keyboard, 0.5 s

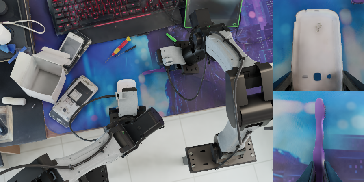R 105 1084 319, -55 82 -13, -23 0 97, 12. L -27 1081 186, -4 80 60, 100 -1 7, 60. Camera 1121, 0 98 22, 100 0 0

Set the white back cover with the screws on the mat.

R> f9 x12 L> f12 k1 l1 x42
